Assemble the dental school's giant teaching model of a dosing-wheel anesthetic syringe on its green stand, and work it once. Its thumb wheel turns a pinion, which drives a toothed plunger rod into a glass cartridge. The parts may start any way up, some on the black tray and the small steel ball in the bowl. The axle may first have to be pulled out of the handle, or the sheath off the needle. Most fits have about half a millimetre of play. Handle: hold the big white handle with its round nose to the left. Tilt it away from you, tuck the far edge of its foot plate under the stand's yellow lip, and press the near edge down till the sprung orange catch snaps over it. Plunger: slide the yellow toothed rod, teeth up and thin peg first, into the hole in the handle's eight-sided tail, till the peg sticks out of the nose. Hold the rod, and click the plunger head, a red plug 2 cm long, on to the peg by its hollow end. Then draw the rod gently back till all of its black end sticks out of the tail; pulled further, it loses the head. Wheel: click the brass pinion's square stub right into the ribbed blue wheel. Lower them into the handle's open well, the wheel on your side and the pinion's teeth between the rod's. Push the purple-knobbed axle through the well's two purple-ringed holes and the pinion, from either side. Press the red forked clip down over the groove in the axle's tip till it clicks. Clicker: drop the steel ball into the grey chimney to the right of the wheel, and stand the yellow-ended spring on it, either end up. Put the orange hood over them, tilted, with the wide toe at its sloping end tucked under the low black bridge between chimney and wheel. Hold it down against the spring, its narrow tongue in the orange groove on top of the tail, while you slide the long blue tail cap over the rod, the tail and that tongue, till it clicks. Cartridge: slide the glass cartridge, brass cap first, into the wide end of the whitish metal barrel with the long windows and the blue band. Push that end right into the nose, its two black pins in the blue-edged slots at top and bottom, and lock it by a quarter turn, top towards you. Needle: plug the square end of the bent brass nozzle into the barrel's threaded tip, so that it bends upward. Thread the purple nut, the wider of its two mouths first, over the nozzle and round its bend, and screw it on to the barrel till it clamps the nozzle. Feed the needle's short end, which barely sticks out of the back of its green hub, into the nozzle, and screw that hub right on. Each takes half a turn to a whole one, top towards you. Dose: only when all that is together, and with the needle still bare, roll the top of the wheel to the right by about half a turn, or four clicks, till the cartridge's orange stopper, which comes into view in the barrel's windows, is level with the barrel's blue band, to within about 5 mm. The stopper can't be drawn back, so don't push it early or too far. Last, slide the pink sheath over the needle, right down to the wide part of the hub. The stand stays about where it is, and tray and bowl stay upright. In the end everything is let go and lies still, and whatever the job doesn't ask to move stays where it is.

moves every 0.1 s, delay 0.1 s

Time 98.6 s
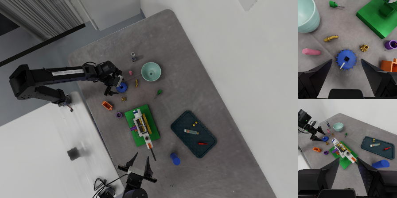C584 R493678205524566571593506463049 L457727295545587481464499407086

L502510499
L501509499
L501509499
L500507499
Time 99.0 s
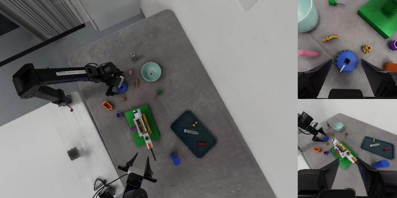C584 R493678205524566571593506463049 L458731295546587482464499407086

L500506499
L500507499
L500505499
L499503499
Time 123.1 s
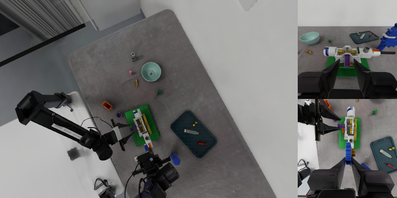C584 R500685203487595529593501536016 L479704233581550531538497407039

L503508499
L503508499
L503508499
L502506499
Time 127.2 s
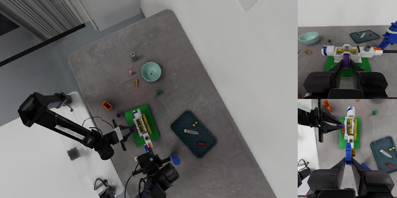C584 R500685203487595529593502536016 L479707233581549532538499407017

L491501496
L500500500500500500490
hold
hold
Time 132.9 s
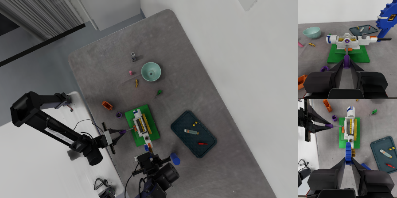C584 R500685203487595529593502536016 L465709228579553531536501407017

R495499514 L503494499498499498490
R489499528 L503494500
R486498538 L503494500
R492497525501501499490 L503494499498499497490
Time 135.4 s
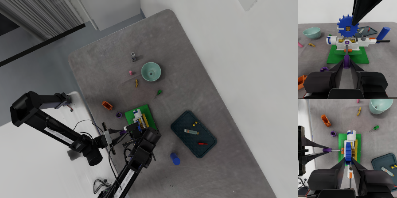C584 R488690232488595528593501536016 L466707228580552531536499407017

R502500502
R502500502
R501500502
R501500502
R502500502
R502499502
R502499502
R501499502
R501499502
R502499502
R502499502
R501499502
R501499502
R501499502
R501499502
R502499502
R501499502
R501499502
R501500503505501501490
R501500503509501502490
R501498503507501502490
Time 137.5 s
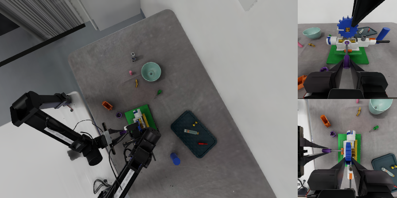C584 R488692232488595530593501536016 L466707228580551531537498407017

R501496504505500500490
R499500503
R498503502
R498503502
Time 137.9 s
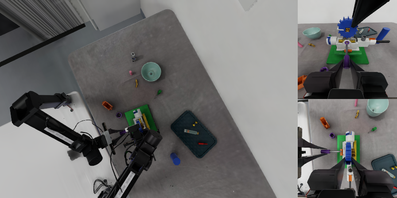C584 R489692232488593534594499535016 L466707228580551531537498407017

R499503503
R499504503
R499503502
R499503502
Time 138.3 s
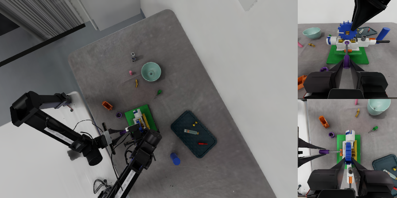C584 R489695232488593534594500535016 L466707228580551531537498407017

R499503502
R499503502
R498503502
R498504502
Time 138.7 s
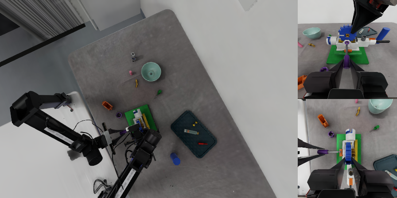C584 R489697232488593534594500535016 L466707228580551531537498407017

R498504502
R498506502
R499509501
R500500500
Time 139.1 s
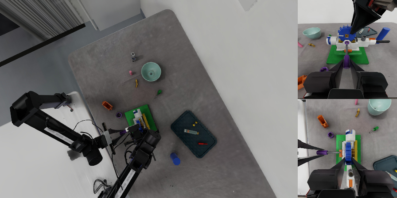C584 R489698233488592537594498535016 L466707228580551531537498407017

R500500500500500500490
hold
hold
R499498499499500500490
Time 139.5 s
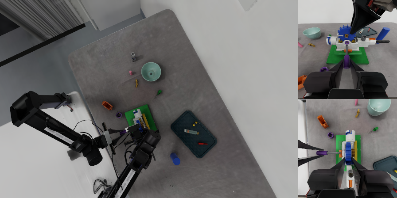C584 R489698233488592537594498535016 L466707228580551531537498407017

R498494498498500501490
R498494498
R499496499
hold
R501498501
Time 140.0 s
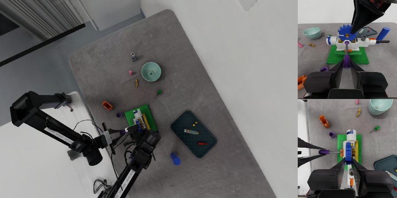C584 R488697232487593535594500535016 L466707228580551531537498407017

R501498501
R501498501
R501498501
R501498501
R501498501
R501498501
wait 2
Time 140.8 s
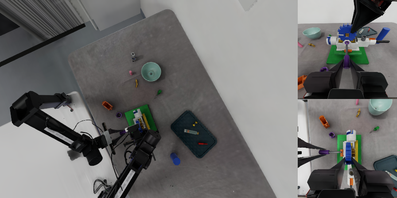C584 R488696232487593535594500535016 L466707228580551531537498407017

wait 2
R501501501
R501501501
R501502501
R501502500
R501504500
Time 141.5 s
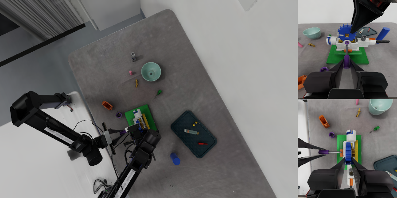C584 R488697232487593535594500535016 L466707228580551531537498407017

R500507500
R499508500
R499508500
R499510500
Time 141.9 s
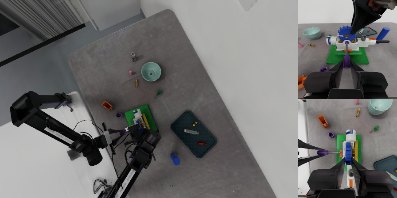C584 R488698233488593536594499535016 L466707228580551531537498407017

R500500500
R500500500500500500490
hold
hold
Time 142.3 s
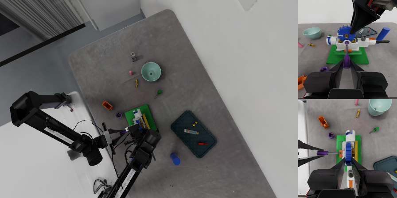C584 R489698233488592536594499535016 L466707228580551531537498407017

R499498497
R499495495499499501490
R499495495
R499496497
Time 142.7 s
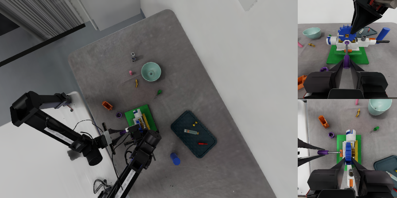C584 R488697232487593536594499535016 L466707228580551531537498407017

hold
hold
hold
R500500501
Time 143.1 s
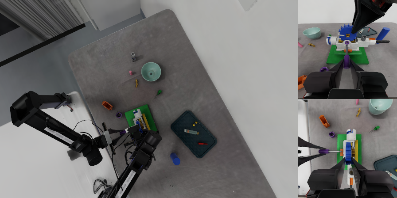C584 R488697232487593535593500536016 L466707228580551531537498407017

R501502501
R500502501
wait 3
R499505501
R498508500
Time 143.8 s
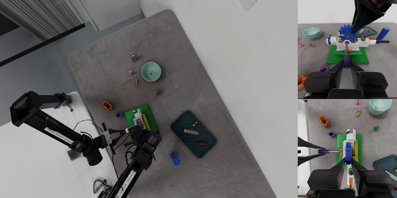C584 R489697232487593535593500536016 L466707228580551531537498407017

R498508500
R499508499
R499511498
R500500500500500500490
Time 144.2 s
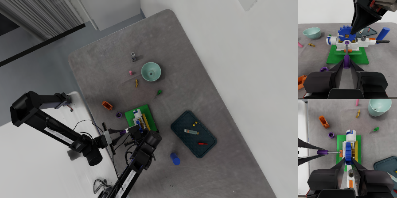C584 R488698232487592538593499536016 L466707228580551531537498407017

R500500500
hold
hold
R499498499
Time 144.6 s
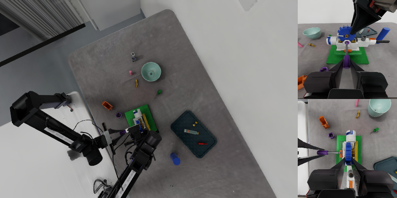C584 R488698233487592538593499536016 L466707228580551531537498407017

R498494499496501500490
R498495499497501500490
R499498498
R501500498
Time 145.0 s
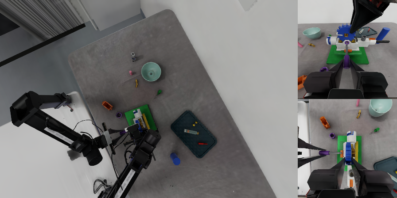C584 R488696233486592536593500536016 L466707228580551531537498407017

hold
hold
hold
hold
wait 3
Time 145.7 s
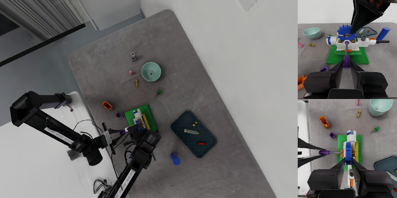C584 R488697232487593535593500536016 L466707228580551531537498407017

hold
hold
R501501500500499499490
R501502501
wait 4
R500504500
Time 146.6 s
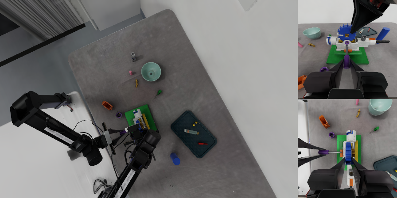C584 R488697233487593535593499536016 L466707228580551531537498407017

R499507500
R498508499
R499508500
R500510500
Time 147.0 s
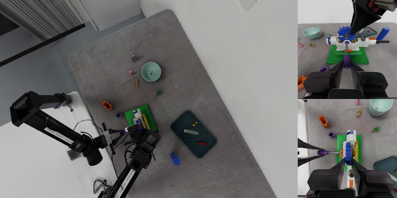C584 R488698233487592536593499536016 L466707228580551531537498407017

R501509499
R500507500
R500507500
R500506500
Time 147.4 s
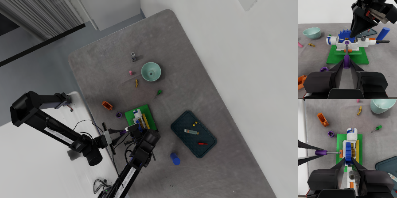C584 R488701232487593535593499536016 L466707228580551531537498407017

R500506500
R500507500
R500506500
R500503500
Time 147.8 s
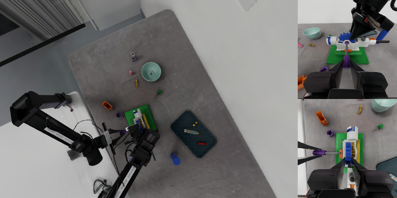C584 R488704232487593535593499536016 L466707228580551531537498407017

hold
hold
hold
R500501499500500500514
R499501499500500500511
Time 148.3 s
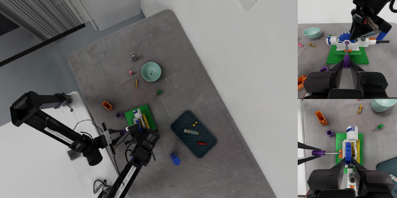C584 R488704233487593535593499536017 L466707228580551531537498407017

R499501499500500500508
hold
hold
hold
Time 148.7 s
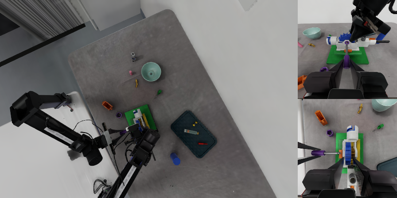C584 R488705232487593536593499536026 L466707228580551531537498407017

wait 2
R507488494499504499500 L502499500504500502490
R515477488499508498500 L503498501508501504490
R516475487499508498500 L502499502509501504490
R520483484498513498500 L500501503506500503490
R522492480497518498500 L499502502503500501490
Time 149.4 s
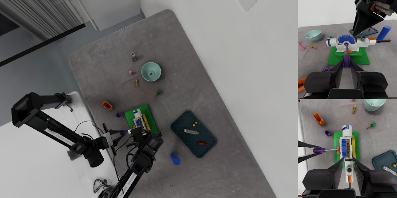C584 R493698229492593536596497529026 L467706228579552533536505407017

R525494479498522497506
R524494481499523497506
R524495483499523497500
R524495482499524497500
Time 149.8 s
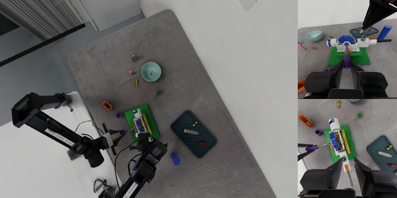C584 R501695222504594534600494504031 L467706228579552534536506407017

R526495480500524496500
R527494479500524496500
R529495480501523496500
R530496481501523496500
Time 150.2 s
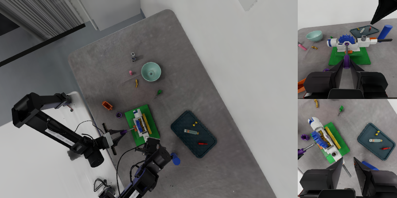C584 R510693214518593531596489475031 L467706228579551534536506407017

R532499484501523495500
R533501486502523495500
R535506491502523495500
R537511493502523495500
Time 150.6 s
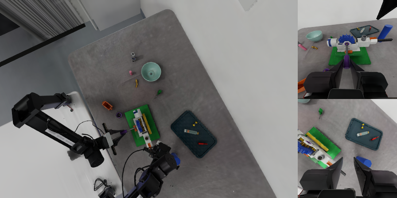C584 R521693208531592526585486450031 L467706229579551534536506407017

R538514497503523494500
R540514500505524493500
R540515501505523493500
R540516501505523493500
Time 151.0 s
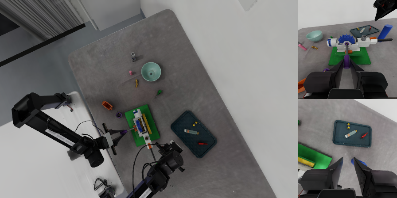C584 R534699207542589519568483428031 L467706228579551534536506407017

R540515500506523493500
R540512501507523492500
R541511501507523491500
R540511501507522491500
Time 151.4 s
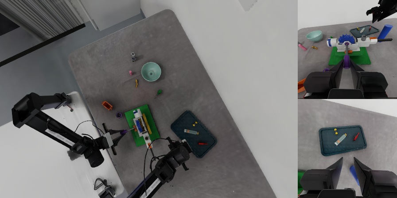C584 R547706207553584512545484412031 L467706228579551534536506407017

R539512501507522491500
R537511500508522491500
R536511500508522490500
R534510499507520491500
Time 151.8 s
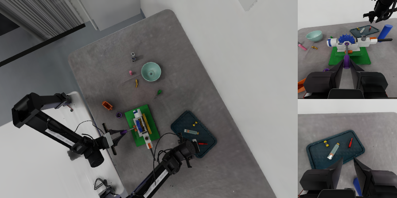C584 R559712208562578504520489403031 L467706228579551534536506407017

R526507499505515493500
R520508498504510494500
R517509498503508495500
R516509498502506496500
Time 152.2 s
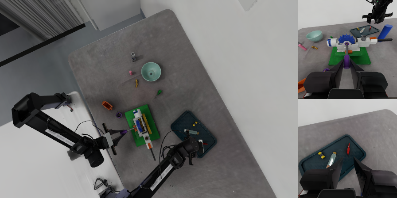C584 R567716208567574499505494400031 L467706228579551534536506407017

R513508498501505497500
R512505498501505497500
R511505498501505497500
R510505497501504497500
